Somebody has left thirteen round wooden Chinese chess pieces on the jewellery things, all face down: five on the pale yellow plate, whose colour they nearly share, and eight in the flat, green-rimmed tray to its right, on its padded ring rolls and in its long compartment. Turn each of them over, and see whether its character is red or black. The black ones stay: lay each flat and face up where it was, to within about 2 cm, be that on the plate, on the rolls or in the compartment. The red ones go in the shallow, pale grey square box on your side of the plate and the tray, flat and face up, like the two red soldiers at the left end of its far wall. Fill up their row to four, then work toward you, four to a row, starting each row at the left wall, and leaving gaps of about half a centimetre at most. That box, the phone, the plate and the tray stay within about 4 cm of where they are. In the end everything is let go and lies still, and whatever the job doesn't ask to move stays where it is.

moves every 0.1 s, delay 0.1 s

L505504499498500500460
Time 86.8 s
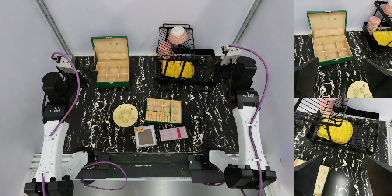C561 R575649379482532593598501519084 L435644376525507596596487476084

L509508498496500501460
L523519495491499502466
L532528492486498504493
L545542489479496506500
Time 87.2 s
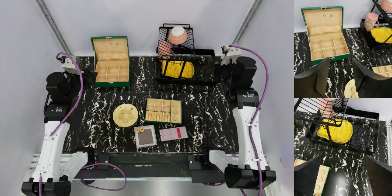C561 R575649379482532593598501519084 L443648374530514594595487472039

L550552487473493507500
L554557486470489509500
L555559485468486510500
L554561485468484510500
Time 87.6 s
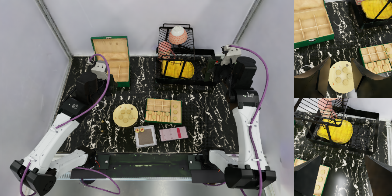C561 R575649379482532593598501519084 L467667370531544584595488471039

L553561484469484510500
L554557483470484509500
L558555482470486509500
L558553481470487508500
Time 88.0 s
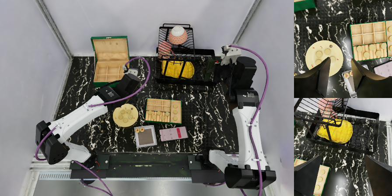C561 R575649379482532593598501519084 L489688365519574565598492481039

L557552479471488508500
L546545479474490507500
L538537479477492506500
L522531482483494504500
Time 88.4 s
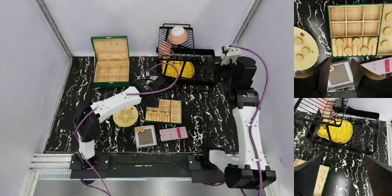C561 R575649379482532593598501519084 L507704363509588547599496489039

L512527485488495503500
L503524488493496502500
L501522492496497501500
L499517494497498501500
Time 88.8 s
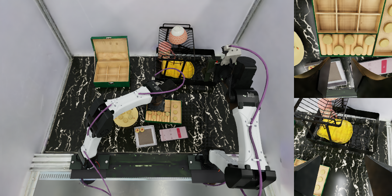C561 R575649379482532593598501519084 L512713359505593536600497493039

L499514496
L500508498
L499506498
L498506498
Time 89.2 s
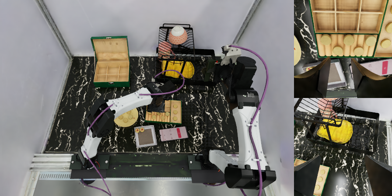C561 R575649379482532593598501519084 L512715359506593536600497493039

L497506497
L497506497
L498505498
L499503498
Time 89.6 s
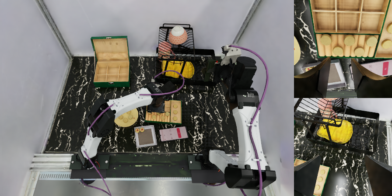C561 R575649379482532593598501519084 L511717359504594535600498494039

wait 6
L499498500
hold
hold
hold
L498501500
L497504499
L496509498
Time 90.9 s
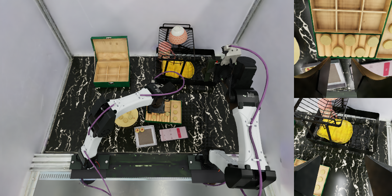C561 R575649379482532593598501519084 L511718358504594534600498494039

L496512498
L499509500
L502505502503500497500
L505499504504500496500
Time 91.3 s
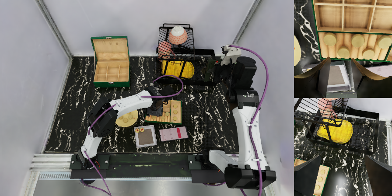C561 R575649379482532593598501519084 L508723356500595532600502495039

L506495505504500495500
L506493505504500496500
L505491505503500496500
L504490505503500496500
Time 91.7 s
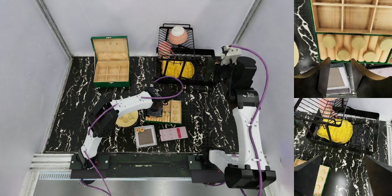C561 R575649379482532593598501519084 L509725356501595532600501494039

L504490505503500496500
L504491504503500497500
L502491503503500497500
L501494502
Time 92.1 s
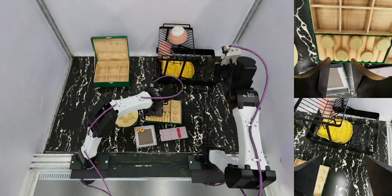C561 R575649379482532593598501519084 L510723357503594534600499494039

L500497502
hold
L499502501
L499502501
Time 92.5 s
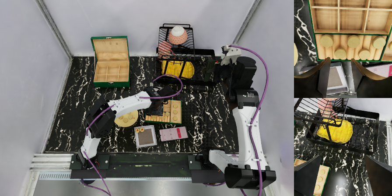C561 R575649379482532593598501519084 L510722357504593535600497494039

L498502501
L499502501
L499502500
L499502500
L499502500
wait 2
L499504500
L500505500
L499509500
L500513500
L500516500
L501516500
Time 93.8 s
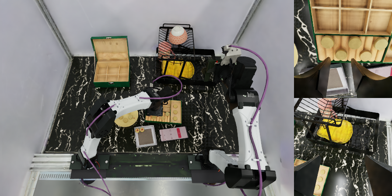C561 R575649379482532593598501519084 L509724357504593535600498494039

L501514501
L501514501
L501512501
L501510500
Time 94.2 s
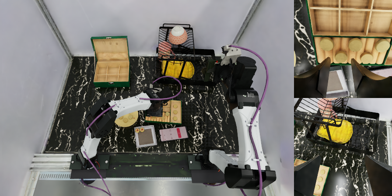C561 R575649379482532593598501519084 L510725357505593536600497494039

L500510500
L499510500
L499510499
L499510499
L499509499
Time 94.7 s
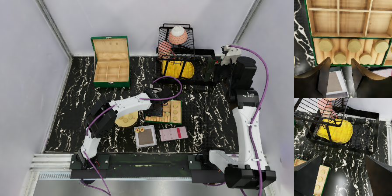C561 R575649379482532593598501519084 L510726357505593536600497494039

L498507499
L499503500
hold
hold
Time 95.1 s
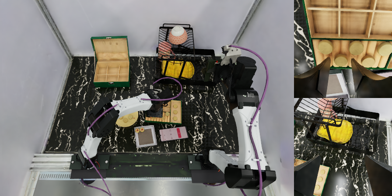C561 R575649379482532593598501519084 L510728357504593535600498494039

hold
L500499500500500500477
L500499500500500500477
L500499500499500500483
L500500500499500500492
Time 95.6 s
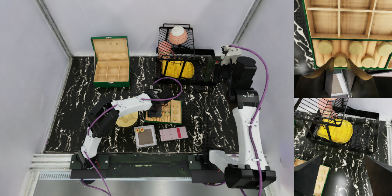C561 R575649379482532593598501519084 L510728357504593535600498494024

L500499499500500500492
L501499499499500500492
R496501498501499501488 L501491499
R492503496501497502488 L500483500
R481507490504493505491 L501471499
R470505484507489507500 L502461500
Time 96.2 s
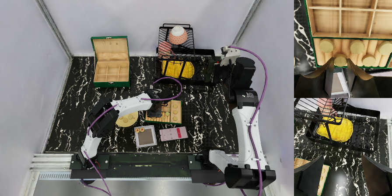C561 R574653378481534592598502519072 L509726357503594535600499494024

R453504475512483511500 L500461499499500495490
R442500471517479515500 L496465497497501491490
R435502468519475518500 L489463495492502479490
R431501467520474520500 L485455496488503467490
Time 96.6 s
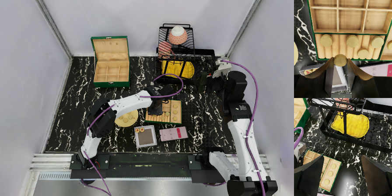C561 R560662369463526589593510536072 L509720356507595532600495494024

R430499468520474521500 L482444497484503452490
R429497467521474522500 L488435499483505441490
R432496467521474522500 L494432496482508434490
R434494466521475523500 L498431492482510430490
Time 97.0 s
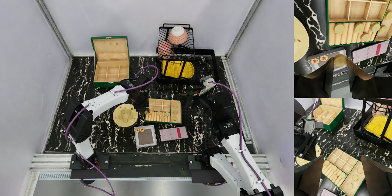C561 R540670359439510579579519559072 L498710357538590519592460504024

R438491467521477524500 L500429488483512428490
R441487467521479525500 L497425486483513426490
R451483475519484524500 L498420485486513429490
R459480481518487522500 L496418486489513432490
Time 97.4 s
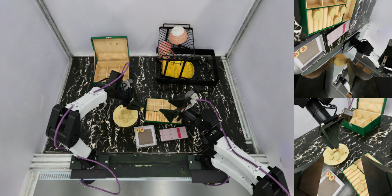C561 R517680346417490555552522582072 L493698357587549504547415522024

R467471491517493521500 L502424483495512445490
R470466497515496519500 L505429481499512455490
R474462503514499517500 L508440480502511466490
R478463507511501515500 L510451477503510475490
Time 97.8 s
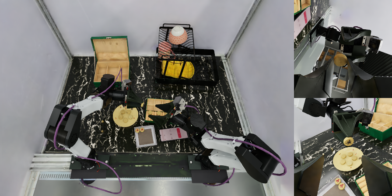C561 R505684344414482547543522588072 L495687357599514500513405528024

R485461509510502513500 L509464477503509482490
R490460508509502512500 L507473478503509488490
R496464505508502510500 L503479484504507492490
R497471503506501508500 L499485490504505495490
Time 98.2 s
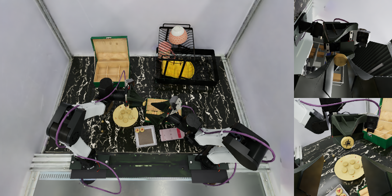C561 R502681346415475547543520588072 L498680354600501497502404528024

R497477503505501506500 L498491491503504497490
R497478503504501506500 L498495491502504498490
R497478503504501506500 L498497491502504499490
R497481502504501505500 L499498493502504499490
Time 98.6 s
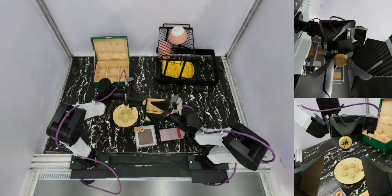C561 R501678346416471547543520588072 L498678353600499495500404527024

R498489500502500503476 L499498495502503499490
R499496500501500501476 L500499497
R500500500500500500483
hold
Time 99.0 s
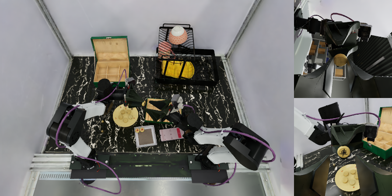C561 R501674346417468546542519589048 L497677351600498492500403525024

L501502501
L500502501
hold
hold
hold
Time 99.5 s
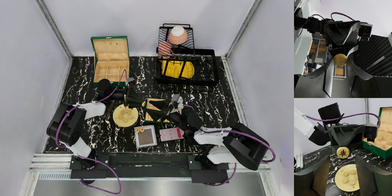C561 R501674346417468546542519589048 L497677351600498492500403525024

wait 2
R498501502
R496501503
R492500505
R490498506
R491497505
R492497504
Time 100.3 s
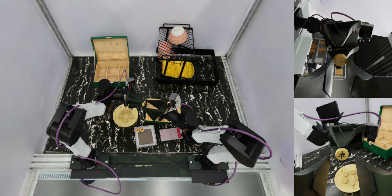C561 R498675348417469546542519589048 L497677351600498492500403525024

R496497502
R498496501
R500496501
R501496500
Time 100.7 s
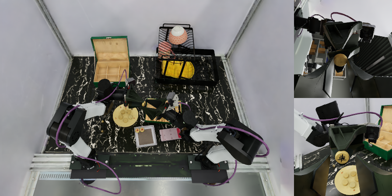C561 R497675349417469546542520589048 L497677351600498492500403525024

R501497500
R501497500
R501497500
R501498500
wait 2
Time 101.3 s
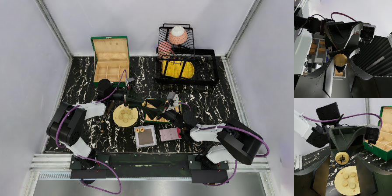C561 R497675349417468546542519589048 L497677351600498492500403526024

hold
hold
hold
R500500500500500500467
R500500500500500500467
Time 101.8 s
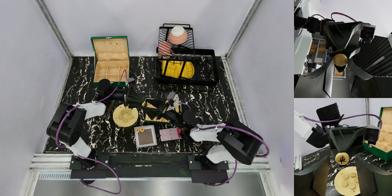C561 R497674349417468546542519589043 L497677351600498492500403526024

R500500500500500500477
R500500500500500500492
R500500500500500500492
R500500500500500500492
L500500500500500500521
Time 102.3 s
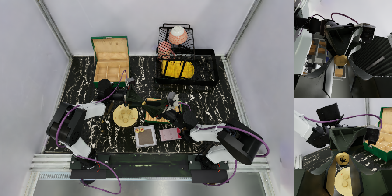C561 R497674349417468546542519589024 L497677351600498492500403526024

L500500500500500500521
L500500500500500500518
hold
hold
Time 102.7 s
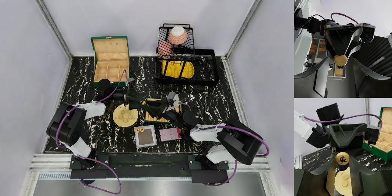C561 R497674349417468546542519589024 L497677351600498492500403526044

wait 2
R503500499 L493500504
R505500498 L486501507
R509501496499500499490 L476503511500500501500
R512502495499500498490 L467504516501499502500
R513513497493501489490 L469509512505499510500
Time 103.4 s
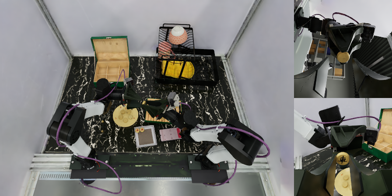C561 R498671348418465545542518589024 L492679354600499493501404527044

R512530500487501479490 L475515507508500518500
R510553506478502462490 L479523498514500532490
R508569510471502451490 L475534489518499546490
R507581512465502441490 L468549486522497561492
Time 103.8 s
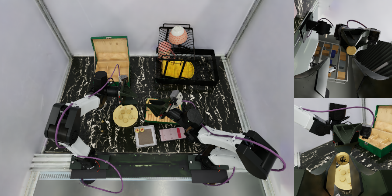C561 R501671350416482551548517586024 L489682359599509496510403523035

R512596509460502434490 L459561482526496575500
R519605506456503429490 L451569477529497587500
R525609504454504425490 L445573472529499594500
R532604500456505426490 L442570471527501593500
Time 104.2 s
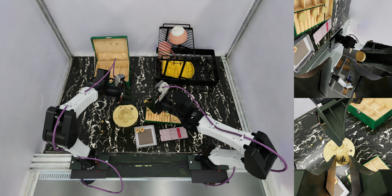C561 R498686356421535550558514580024 L485696359580558512557419509035

R538596494459505430490 L441564481524499585500
R540583487466504443490 L445553496522495571500
R540570480474502457490 L452541506521493557500
R535553477483501473490 L461535510516492539500
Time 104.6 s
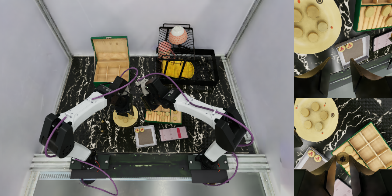C561 R503710360457584534567504574024 L475712351526593525596475492035

R525538482490500484490 L470533511511492526500
R514524488494500492490 L480528511508493515500
R511521489495499494490 L490521512507495507500
R511521488495499494490 L498510512507496502500
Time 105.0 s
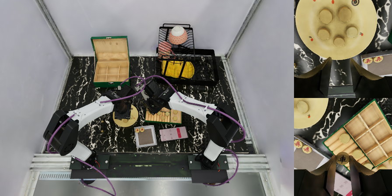C561 R507714358465588531568501574025 L467723351504595530600497496035

R510520489495500494490 L501503511506497500500
R510519489495500494490 L501499510505497500500
R509518489495500495490 L501499508505497500500
R509517489495500495490 L500499506504497501500
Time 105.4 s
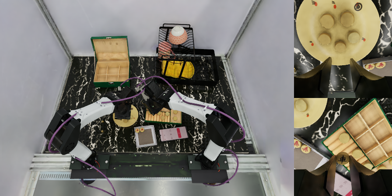C561 R507716358466589530568501574025 L468724352504595532600497496035

R508515490495500496490 L499499506504497501500
R506510493496500497490 L499499504503498501500
R504505495 L500499503
R503501496
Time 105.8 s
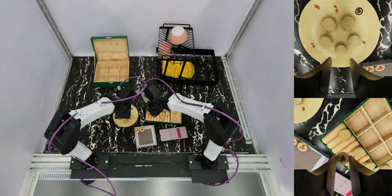C561 R509719356469591528567501574025 L467724354503594535600498498035

R503501497
R502500497
R502500498
hold
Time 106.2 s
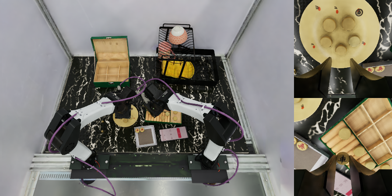C561 R509720355469591527567501574025 L467724354503593535600498498035

hold
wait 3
R499503501 L500504501
R499507501 L500508502
R499514501 L500515502
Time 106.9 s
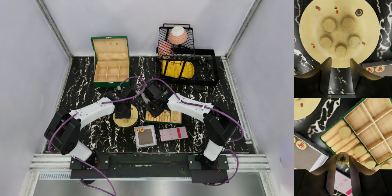C561 R510720355470592526567501574025 L468724354503593536600498498035

R497520503 L500522502
R495520505 L500522501
R493517506502500502490 L501518503
R493511507503500503490 L502511504
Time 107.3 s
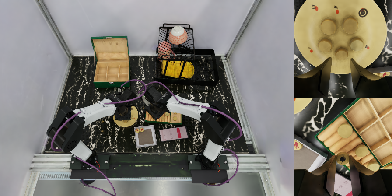C561 R511726354472593524567501574025 L467730353502594534600499498035

R492506508504500504490 L502507505
R493503507503500503490 L501505503
R493501507503500503490 L500504502
R493500506502500503490 L499503501
